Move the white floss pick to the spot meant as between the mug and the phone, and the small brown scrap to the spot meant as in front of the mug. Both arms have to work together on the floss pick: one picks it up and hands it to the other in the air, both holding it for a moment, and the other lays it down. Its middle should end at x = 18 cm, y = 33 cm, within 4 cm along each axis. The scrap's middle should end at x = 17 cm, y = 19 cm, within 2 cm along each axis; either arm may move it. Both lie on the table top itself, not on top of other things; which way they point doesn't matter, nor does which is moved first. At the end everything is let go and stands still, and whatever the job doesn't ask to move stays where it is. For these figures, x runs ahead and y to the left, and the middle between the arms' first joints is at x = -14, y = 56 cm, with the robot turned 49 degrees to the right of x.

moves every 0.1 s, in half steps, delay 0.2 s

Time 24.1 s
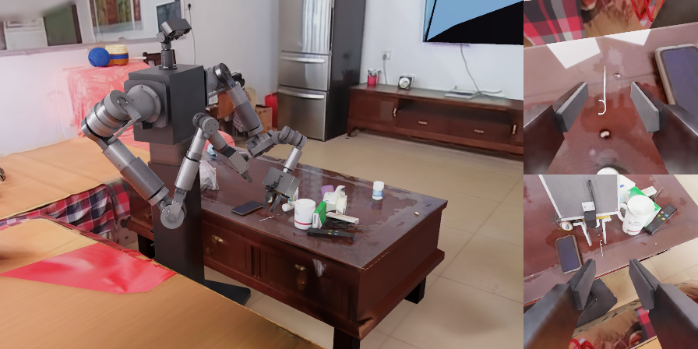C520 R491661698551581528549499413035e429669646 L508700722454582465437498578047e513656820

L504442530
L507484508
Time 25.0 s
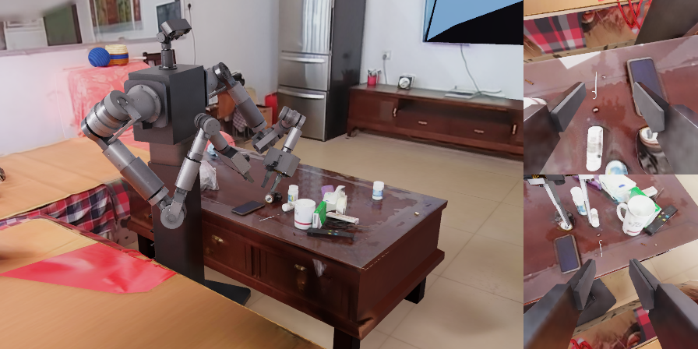C520 R493663697550582528551498414035e429669646 L508684730455582464437500578049e517651826

R557528494485482505500e528482501
R563532492484478508500e530480502
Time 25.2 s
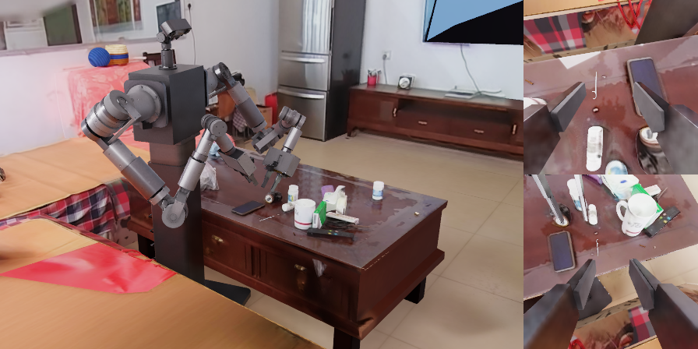C520 R497665697548584528556495417035e431668646 L508684730455582464437500578049e517651826

R567538491484474508500e533476503
R569542490484472508500e534476501
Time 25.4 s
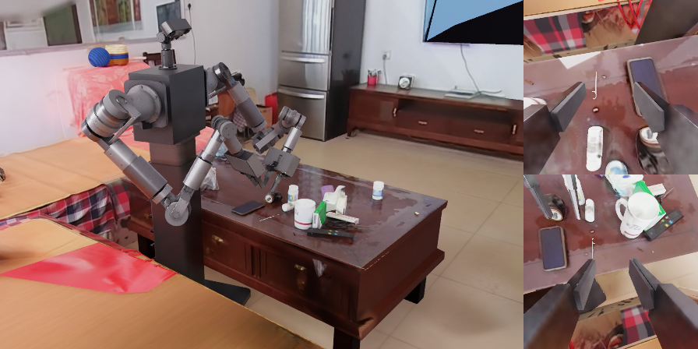C520 R503668696544586526562492422035e434666646 L508684730455582464437500578049e517651826

R567548487484470508500e536472500
R564550483484468510500e537470502
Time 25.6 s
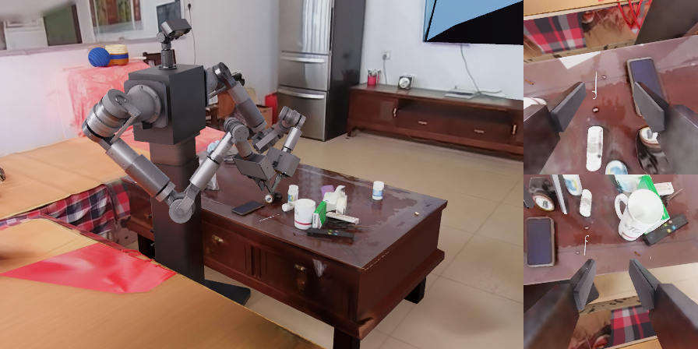C520 R510673695538589525571489430035e437664646 L508684730455582464437500578049e517651826

R560554483485466512500e537468504
R556556484487466511500e537466504
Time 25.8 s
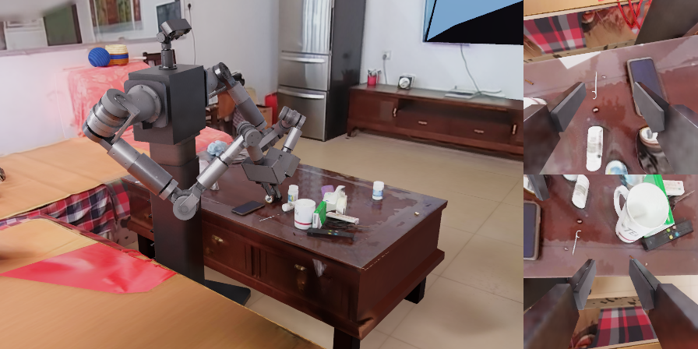C520 R517678693533591524579487440035e441661647 L508684730455582464437500578049e517651826

R547556483487466511500e536466504
R540558481489464510500e535466502
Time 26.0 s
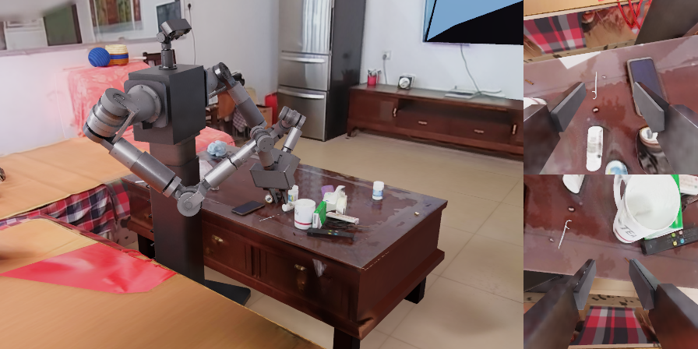C520 R523684691526594523587488452035e444657647 L508684730455582464437500578049e517651826

R532556482491464510500e533466503
R523554481491468512500e529466504
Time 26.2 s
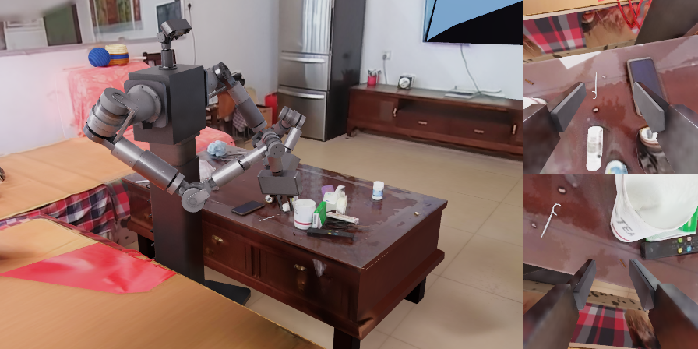C520 R528690689520596521593489465035e448654647 L508684730455582464437500578049e517651826

R515550484493470511500e527468505
R512544485494470508500e525470504
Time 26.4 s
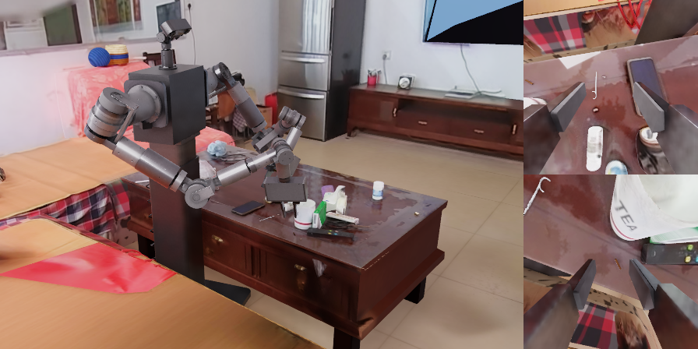C520 R531696687513597520597491478035e451651647 L508684730455582464437500578049e517651826

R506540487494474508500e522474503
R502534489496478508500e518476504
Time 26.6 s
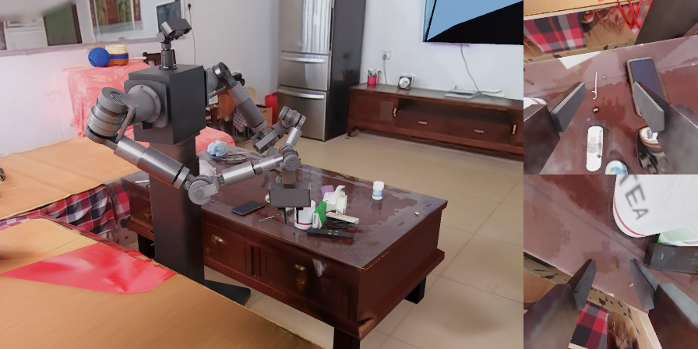C520 R532702685508598519599494490035e454648648 L508684730455582464437500578049e517651826

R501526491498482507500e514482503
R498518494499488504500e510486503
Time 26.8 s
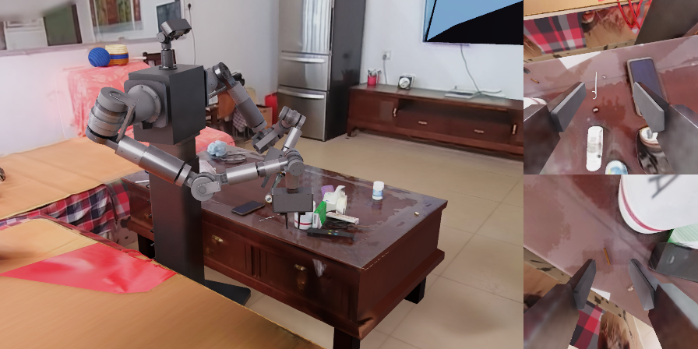C520 R533706684503598518600497499035e456645648 L508684730455582464437500578049e517651826

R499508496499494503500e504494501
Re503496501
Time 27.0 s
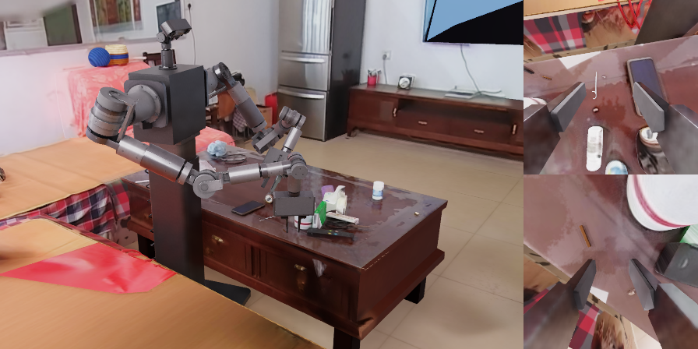C520 R533709683500598518600499505035e457643648 L508684730455582464437500578049e517651826

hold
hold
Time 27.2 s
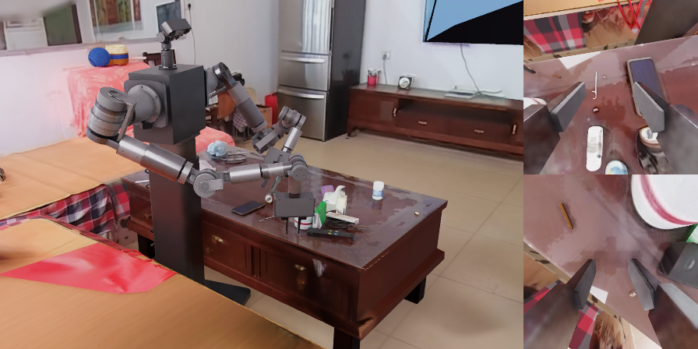C520 R533709682499599517600500507035e457643649 L508684730455582464437500578049e517651826

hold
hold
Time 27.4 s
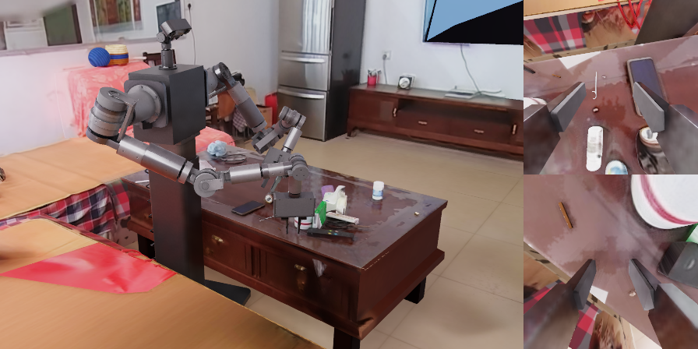C520 R533709682499599517600500507035e458643649 L508684730455582464437500578049e517651826

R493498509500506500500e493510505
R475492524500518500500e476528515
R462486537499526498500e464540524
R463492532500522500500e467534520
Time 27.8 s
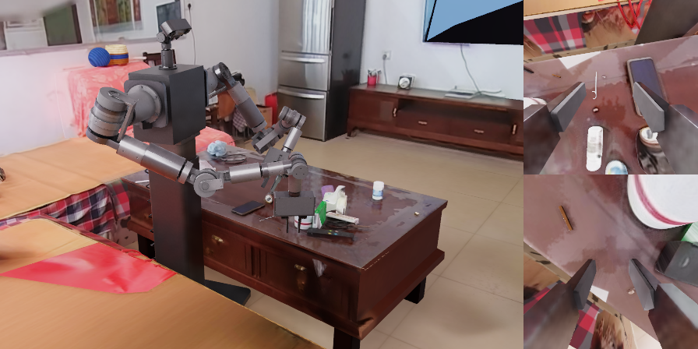C520 R532708683500599516600500502035e457644649 L508684730455582464437500578049e517651826

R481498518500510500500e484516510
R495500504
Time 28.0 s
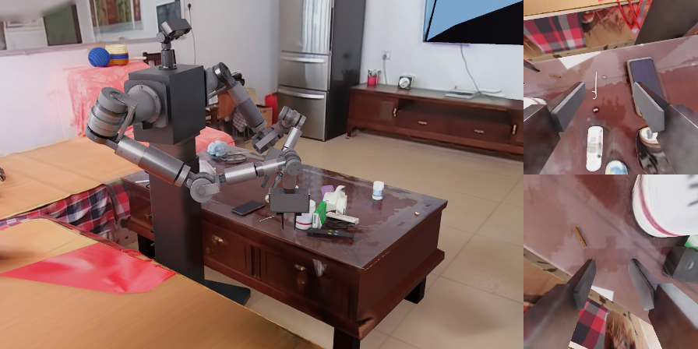C520 R528706687502599516600500493035e453648651 L508684730455582464437500578049e517651826

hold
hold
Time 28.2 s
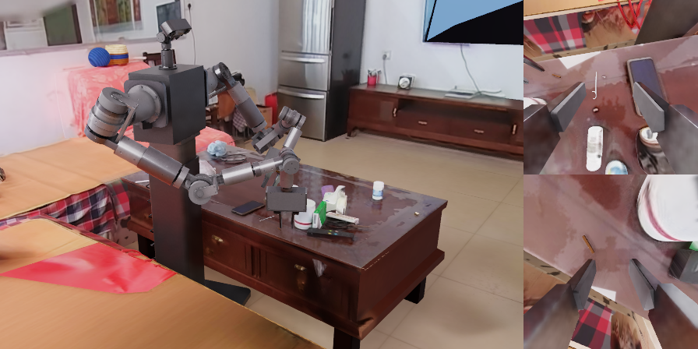C520 R527706688502599516599499490035e452649652 L508684730455582464437500578049e517651826

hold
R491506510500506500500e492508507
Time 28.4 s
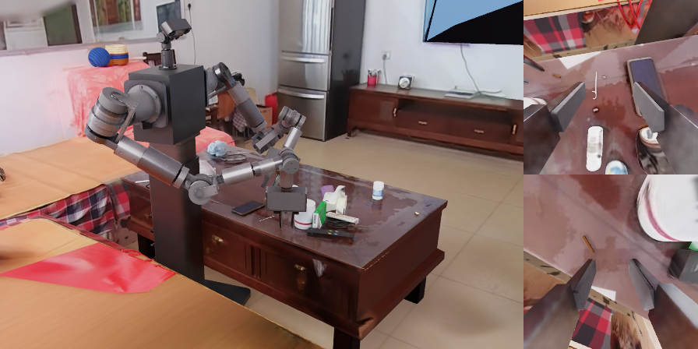C520 R527706688502599516599499490035e452649652 L508684730455582464437500578049e517651826

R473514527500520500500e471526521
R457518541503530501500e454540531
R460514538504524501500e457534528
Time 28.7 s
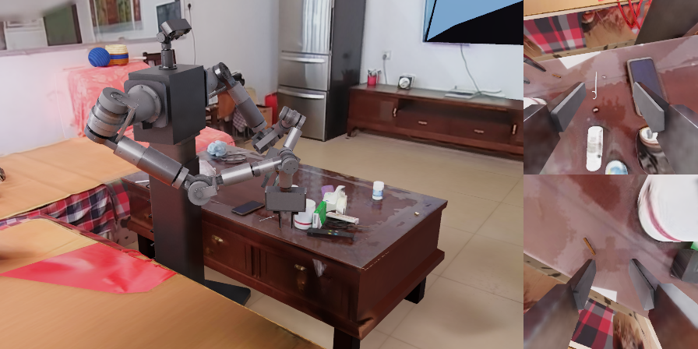C520 R526707689503599516599499485035e450651653 L508684730455582464437500578049e517651826

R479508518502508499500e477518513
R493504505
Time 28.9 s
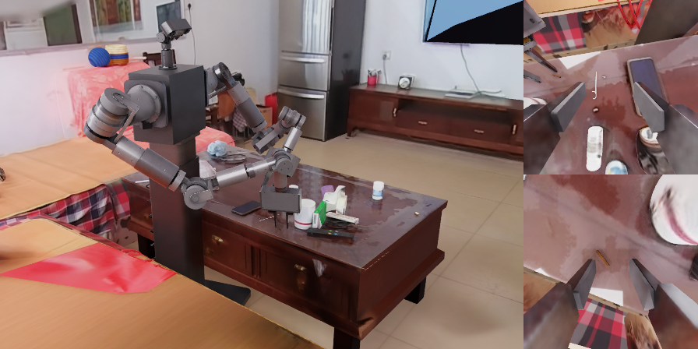C520 R522709693505599516597499475035e446654656 L508684730455582464437500578049e517651826

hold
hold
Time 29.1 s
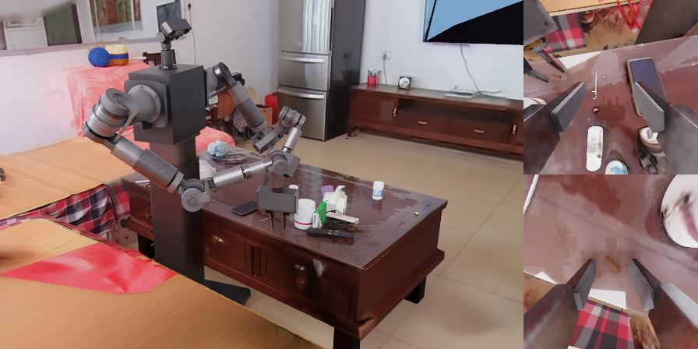C520 R520709695505598517596500473035e444656657 L508684730455582464437500578049e517651826

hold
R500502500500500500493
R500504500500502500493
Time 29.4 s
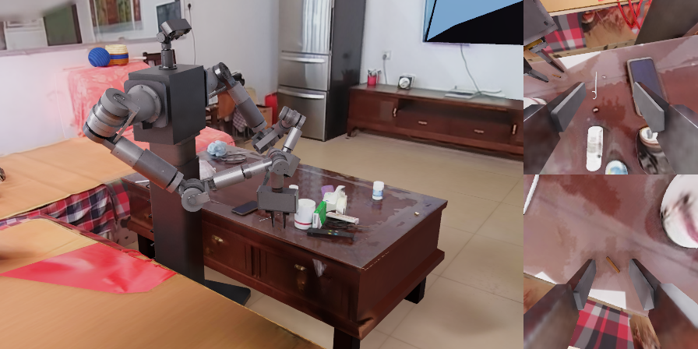C520 R520709695505598517596499473035e444656657 L508684730455582464437500578049e517651826

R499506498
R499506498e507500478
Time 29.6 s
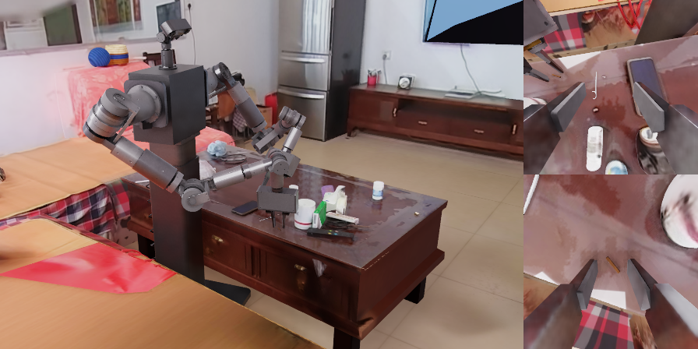C520 R520709695505598517596499473030e444656657 L508684730455582464437500578049e517651826

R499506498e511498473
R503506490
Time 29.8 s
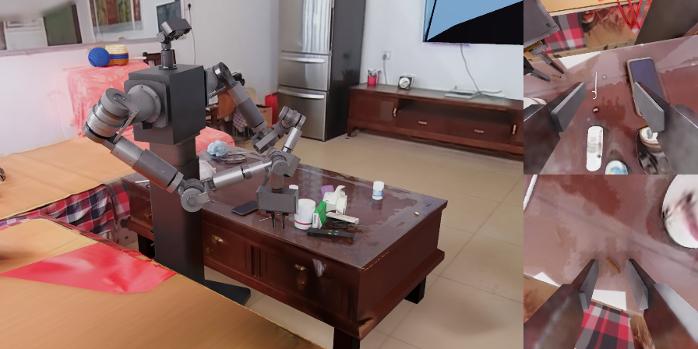C520 R520710695505598517596500472029e444656657 L508684730455582464437500578049e517651826

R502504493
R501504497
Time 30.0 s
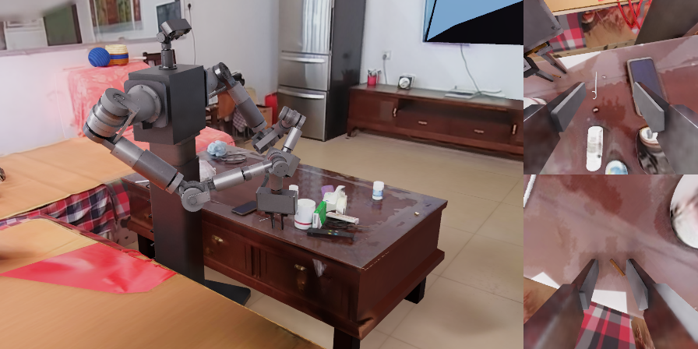C520 R519711695505598517596500472029e444657654 L508684730455582464437500578049e517651826

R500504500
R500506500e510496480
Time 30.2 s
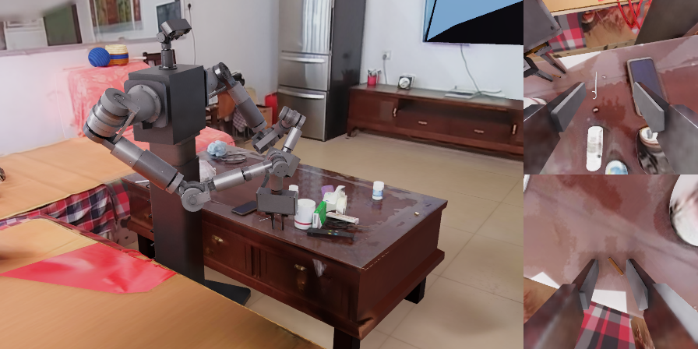C520 R520711694505598517596500472029e444657654 L508684730455582464437500578049e517651826

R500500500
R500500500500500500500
